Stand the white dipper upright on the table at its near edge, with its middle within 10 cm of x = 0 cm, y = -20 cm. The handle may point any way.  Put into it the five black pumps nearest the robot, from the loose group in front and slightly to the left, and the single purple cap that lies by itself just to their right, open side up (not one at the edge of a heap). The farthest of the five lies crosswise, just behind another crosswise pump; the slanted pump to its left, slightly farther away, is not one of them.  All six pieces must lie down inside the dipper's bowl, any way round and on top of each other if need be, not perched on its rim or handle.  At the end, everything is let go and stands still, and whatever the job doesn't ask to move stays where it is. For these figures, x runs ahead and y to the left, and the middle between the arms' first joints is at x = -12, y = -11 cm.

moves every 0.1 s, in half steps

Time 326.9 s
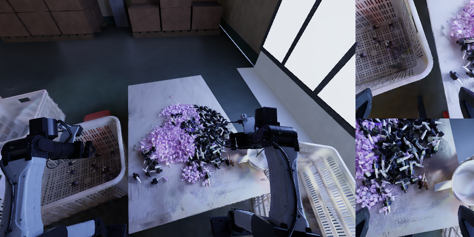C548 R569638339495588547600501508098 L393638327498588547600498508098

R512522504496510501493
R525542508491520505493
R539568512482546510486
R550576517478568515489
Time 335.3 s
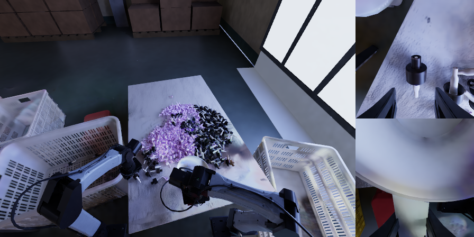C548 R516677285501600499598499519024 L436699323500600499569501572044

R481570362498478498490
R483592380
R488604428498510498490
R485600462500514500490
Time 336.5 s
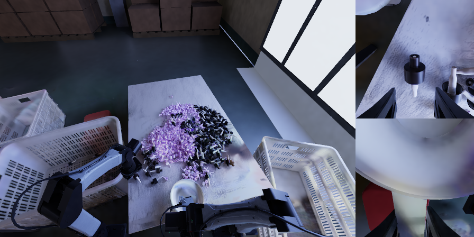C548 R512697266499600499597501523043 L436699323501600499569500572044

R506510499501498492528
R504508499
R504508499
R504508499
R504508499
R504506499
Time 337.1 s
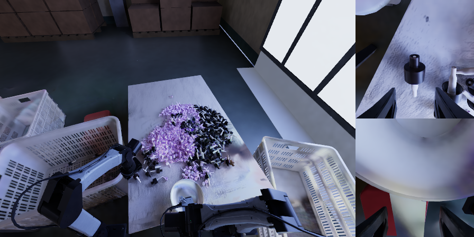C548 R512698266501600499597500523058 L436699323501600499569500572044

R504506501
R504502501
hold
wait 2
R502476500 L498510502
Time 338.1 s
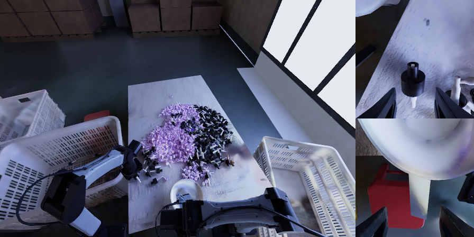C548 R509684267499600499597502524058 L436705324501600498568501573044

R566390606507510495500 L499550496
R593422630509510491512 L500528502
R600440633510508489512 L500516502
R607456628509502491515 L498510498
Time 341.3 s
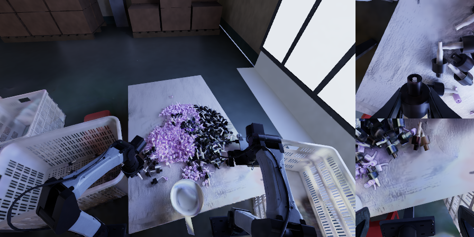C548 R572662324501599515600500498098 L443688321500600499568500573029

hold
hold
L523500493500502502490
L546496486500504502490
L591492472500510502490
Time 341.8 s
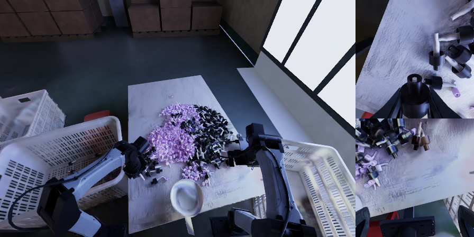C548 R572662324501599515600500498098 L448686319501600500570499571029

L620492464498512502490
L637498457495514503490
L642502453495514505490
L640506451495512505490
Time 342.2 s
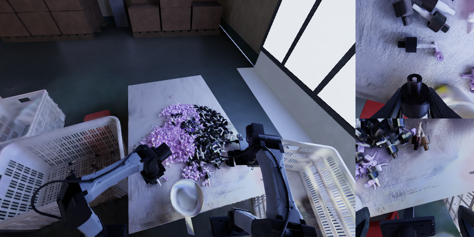C548 R572662324501599515600500498098 L473684312502600501579497561029

L638508451495512505490
L636514451495512507490
L636520453495512507490
L607564461495508509490
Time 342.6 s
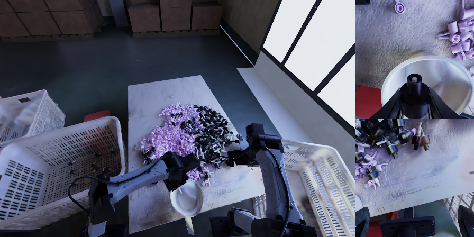C548 R572662324501599515600500498098 L499684304504600501586496551029

L577608467495504509490
L531634482496498512490
L514640500499496506490
L507616509
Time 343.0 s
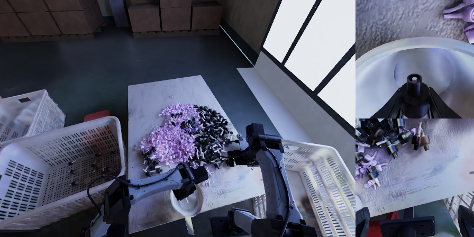C548 R572662324501599515600500498098 L504701299498600498587503550028

L510592514
L514560514
L508540513
L503530508
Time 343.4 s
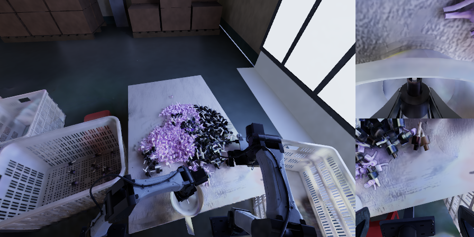C548 R572662324501599515600500498098 L506706300501600500587499550029

L497530508
L493526505499498506514
L491522505499498506512
L492518503499498506511
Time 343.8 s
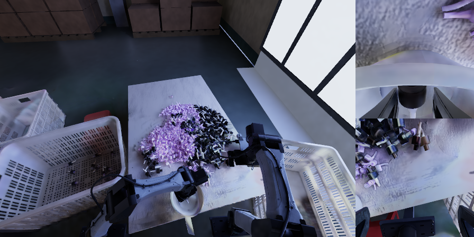C548 R572662324501599515600500498098 L506707300501600500587499550040

L493514505
L493514505
L491514505
L493514505
L493514505
L493514505
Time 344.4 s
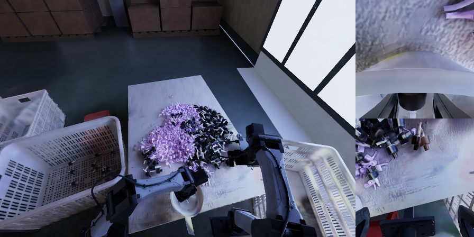C548 R572662324501599515600500498098 L506708300500600499586500550040

L493510505
L495502505
L497500504
hold
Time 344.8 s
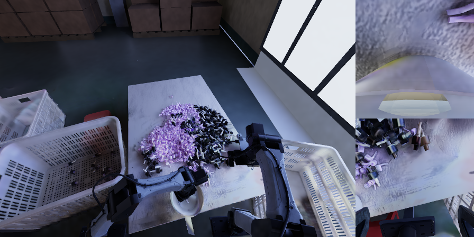C548 R572662324501599515600500498098 L506709300499600499586501551040

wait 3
L498480500
L498462500
L498420500
L500382502
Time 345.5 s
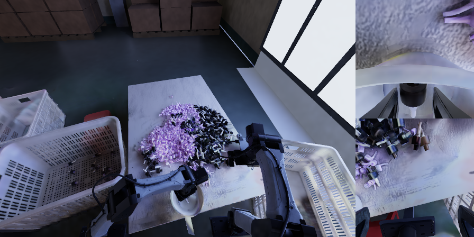C548 R572662324501599515600500498098 L506704301499600500586501551040

L469372522500500498494
L434376541500500500494
L390420561497502504491
L378450576498504502494
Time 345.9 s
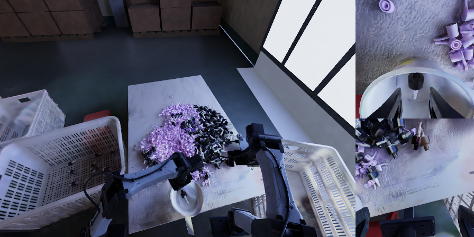C548 R572662324501599515600500498098 L498691310499600499584501555031

L385496571500508500500
L400532563500512498500
L441542544503514494500
L477536535508514489500
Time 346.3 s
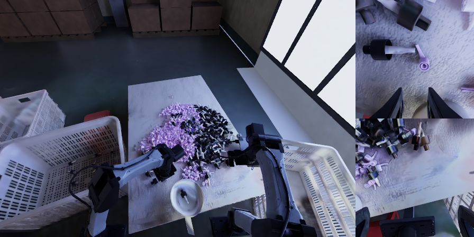C548 R572662324501599515600500498098 L479698319494600494583509556029

L505508525510514485500
L516492516510512485500
L519480511510510487500
L513478506508508489500
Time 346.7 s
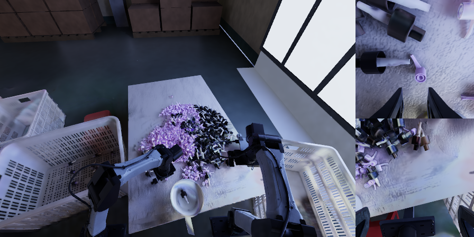C548 R572662324501599515600500498098 L479700321496600496585505553029

L510478503505506491500
L510478501505506493500
L508480501505504493500
L506486499503502494500
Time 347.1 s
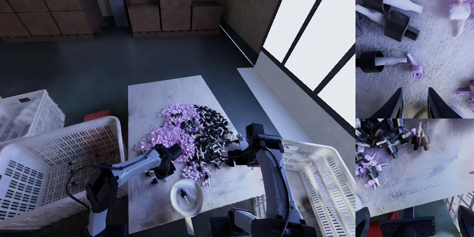C548 R572662324501599515600500498098 L480698321499600499586502551029

L504494499
L503500496
L503504496
L501504496
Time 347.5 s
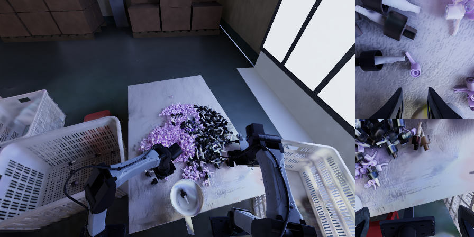C548 R572662324501599515600500498098 L480697321500600500586500551029

hold
hold
hold
hold
L502518500
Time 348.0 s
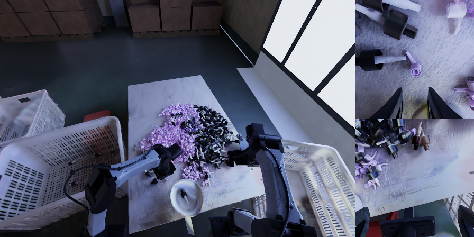C548 R572662324501599515600500498098 L480698321500600499586500551029

L504534501
L502554500
L504568503
L503564505
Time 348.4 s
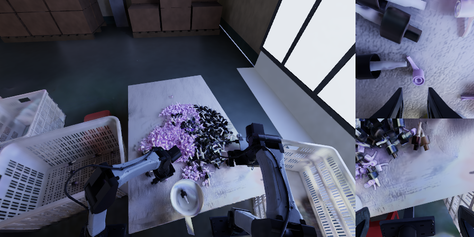C548 R572662324501599515600500498098 L479703320500600499586500551029

L507558505
L507540507
L505528505
L504522503
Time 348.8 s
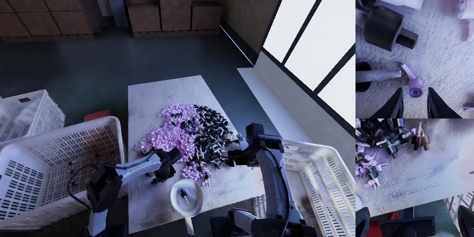C548 R572662324501599515600500498098 L480707321501600500586499551029

L500520500
L498520498
L496520497497500506500
L496518497
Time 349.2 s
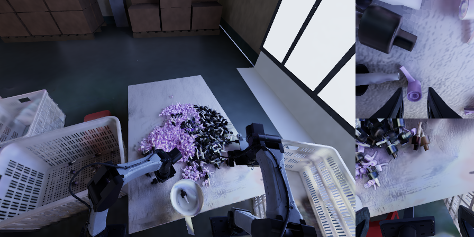C548 R572662324501599515600500498098 L480709321501600500586500551029

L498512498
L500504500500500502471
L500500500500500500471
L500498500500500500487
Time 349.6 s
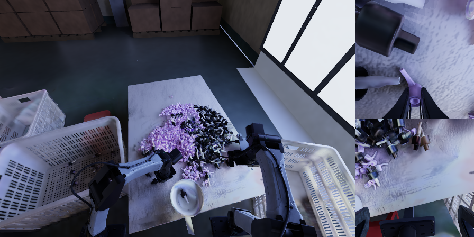C548 R572662324501599515600500498098 L480710321500600499586501551014

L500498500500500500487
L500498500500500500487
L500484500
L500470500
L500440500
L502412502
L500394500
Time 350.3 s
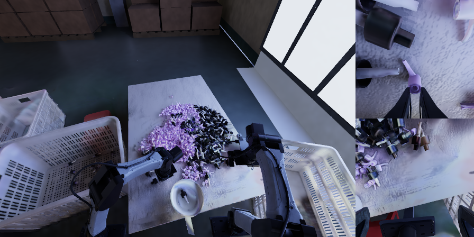C548 R572662324501599515600500498098 L481704322499600499586501551007

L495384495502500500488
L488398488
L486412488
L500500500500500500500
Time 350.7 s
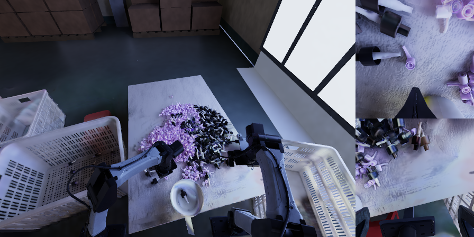C548 R572662324501599515600500498098 L482693322500600499586501551000

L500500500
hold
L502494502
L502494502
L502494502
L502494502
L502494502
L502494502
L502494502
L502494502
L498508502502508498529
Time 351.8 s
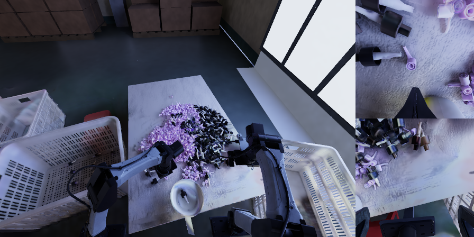C548 R572662324501599515600500498098 L482694322500600499586501551005

L492522501502516498529
L490542499502516500519
L486554498502512500500
L493556503502508498500
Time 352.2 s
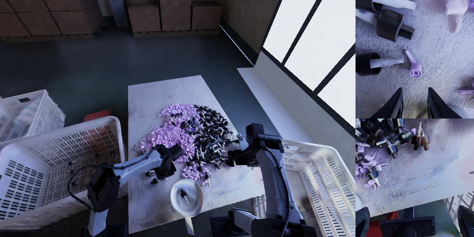C548 R572662324501599515600500498098 L480701321498600497589503546029

L499560508505504497500
L503550508505504497500
L501546508
L499534506
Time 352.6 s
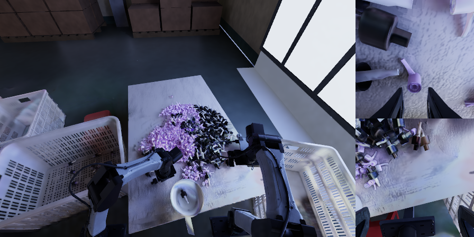C548 R572662324501599515600500498098 L481707321500600499589500545029

L497524504
L496518501
L494516499
L492516499
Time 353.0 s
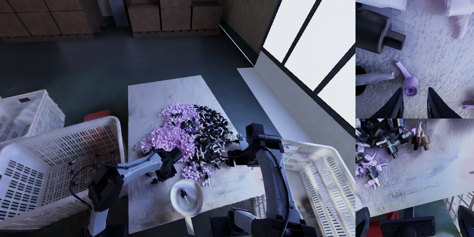C548 R572662324501599515600500498098 L482707322501600500589499545029

L490516499
L490516497
L492510499
L496504501
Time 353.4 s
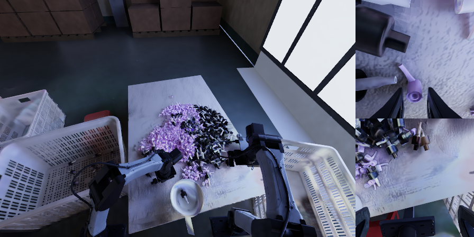C548 R572662324501599515600500498098 L481709321500600499590501544029

L497500504
hold
hold
L497500504500498500472
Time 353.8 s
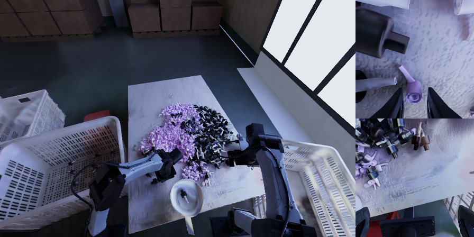C548 R572662324501599515600500498098 L481709321500600499590500544021

L497500504500498500472
L498500502500498500487
L500500500500500500487
L500488500500500500487
L500474500
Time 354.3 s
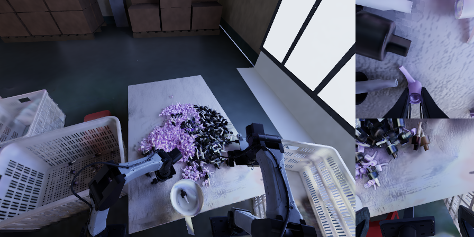C548 R572662324501599515600500498098 L480709322500600499590501544014

L500446500
L502418500
L502392500
L496376497
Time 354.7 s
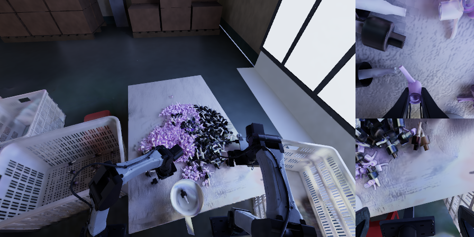C548 R572662324501599515600500498098 L482701323500600499590501544014

L491388491
L488402488
L484434486
L486456486
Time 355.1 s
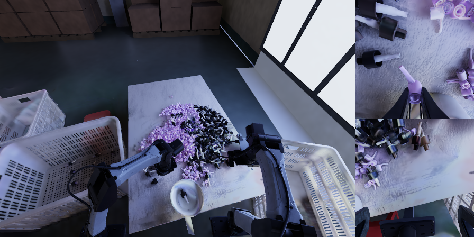C548 R572662324501599515600500498098 L482692323499600499590501544014

L490466488
L493466493
L497466495
L500468498505500495490
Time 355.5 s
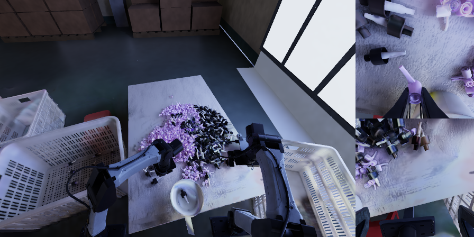C548 R572662324501599515600500498098 L480690322498600498590502544014

L502476500503500494490
L502490500
hold
L500506500
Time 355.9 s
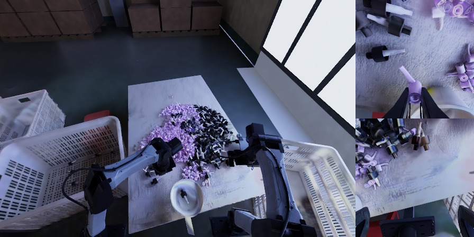C548 R572662324501599515600500498098 L480687322500600500590500544014

L500506500
L500506500
L502506500
L502506498
L502506498
L502506498
L502506498
L502506498
L520498485500510502490
L538492471500522502490
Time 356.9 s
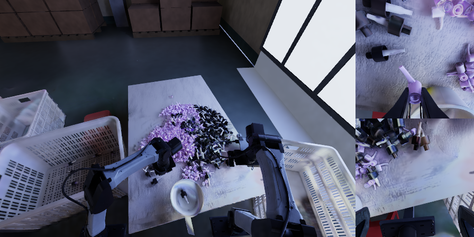C548 R572662324501599515600500498098 L481686322501600499590500543014

L563488454500548502490
L579488439500570502490
L582494433499586504490
L579500430499592506490
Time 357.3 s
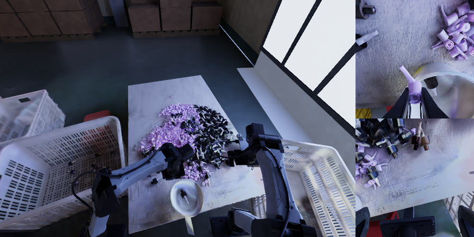C548 R572662324501599515600500498098 L495683313503600500599497511014

L578504434499594506490
L576506434499596506490
L574518434499596508490
L572528433499598508490
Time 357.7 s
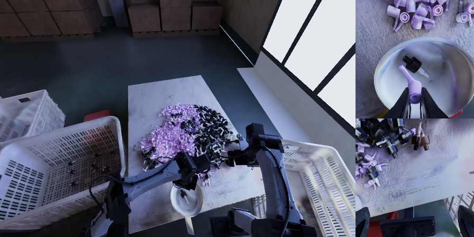C548 R572662324501599515600500498098 L509684303503600500593498464014

L556562447499592508490
L540594459499584506490
L519616478499558504490
L517626492500534500490
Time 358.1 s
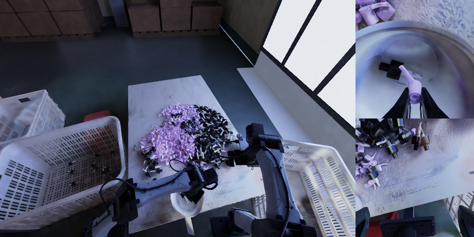C548 R572662324501599515600500498098 L512697296497600497574501432014

L520606501503518496490
L528582504503510492490
L527548506503506490490
L522528505503502492490
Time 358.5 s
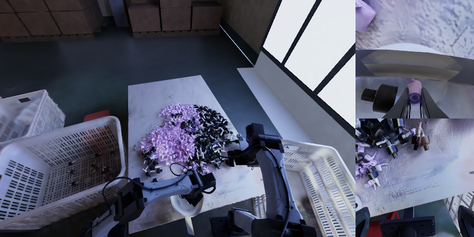C548 R572662324501599515600500498098 L513707296498600498570500429014

L516518500
L510516497
L507512497500502500514
L505508497500502502512
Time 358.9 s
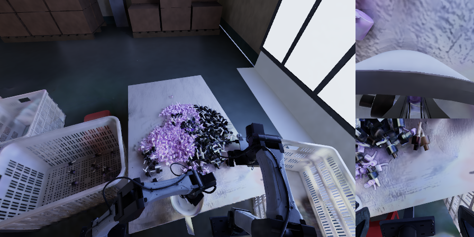C548 R572662324501599515600500498098 L514708297500600499570499429020

L503508496500502502510
L503506496
L502506498
L502504498
L502504498
L503504496
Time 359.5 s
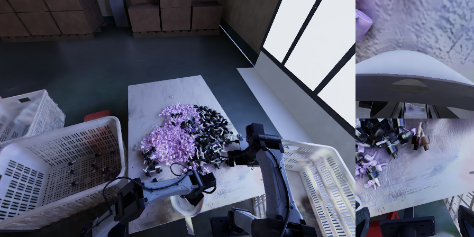C548 R572662324501599515600500498098 L514708297500600498570499429026

L502504498
hold
hold
hold
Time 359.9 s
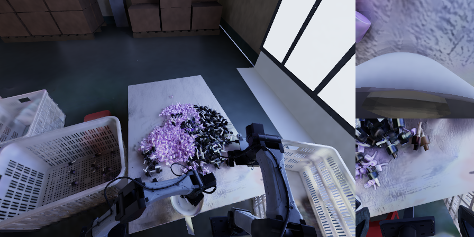C548 R572662324501599515600500498098 L515709297499600498570499429026

hold
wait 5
L500478500
L500456500
L496410501
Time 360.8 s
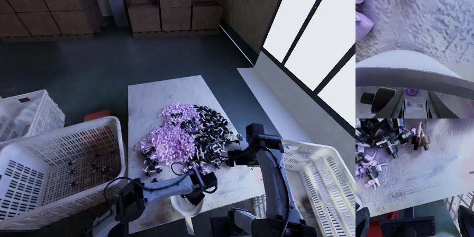C548 R572662324501599515600500498098 L515705297500600499570499428026

L490376503500502500500
L441380516500506502506
L393400531499510506506
L344442545497514510511
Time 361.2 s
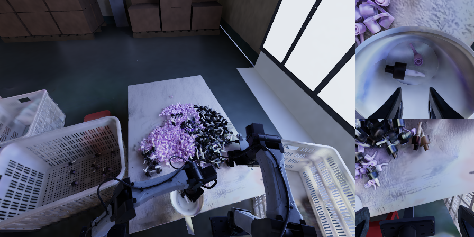C548 R572662324501599515600500498098 L509690299499600498567499426033

L334458563499514504508
L339482568503518496509
L357502567505522491505
L374526565506522489500
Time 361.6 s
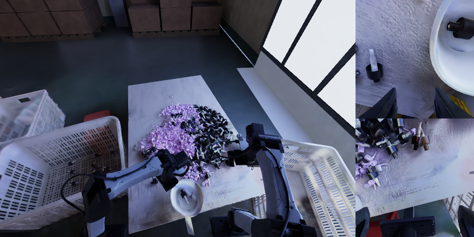C548 R572662324501599515600500498098 L480689308494600494564499423043

L386542565508522487500
L416542555510520487500
L443532544510516487500
L481508534512512488500
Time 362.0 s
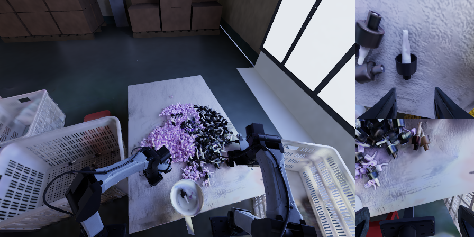C548 R572662324501599515600500498098 L464698314494600493559497419043

L499494524512508488500
L504488515512506490500
L501486510509502491500
L497486508507500493500
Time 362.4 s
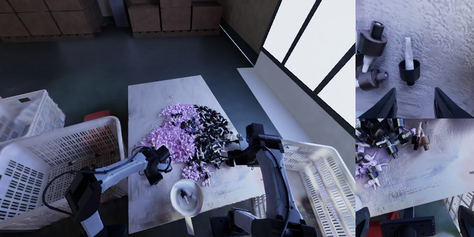C548 R572662324501599515600500498098 L465698316497600495556498417043

L495486505507498493500
L495488505505498495500
L497494504
hold
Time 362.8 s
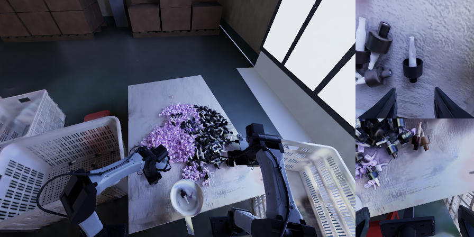C548 R572662324501599515600500498098 L465696317499600498556499417043

hold
hold
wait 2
L500522502
L499542506
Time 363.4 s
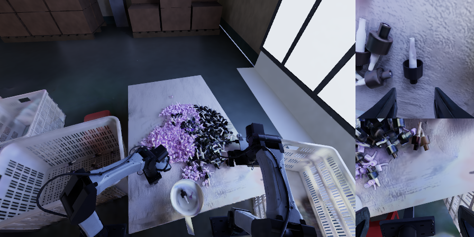C548 R572662324501599515600500498098 L465697317500600498556499417043

L499562506
L503574507
L505568507
L507556507
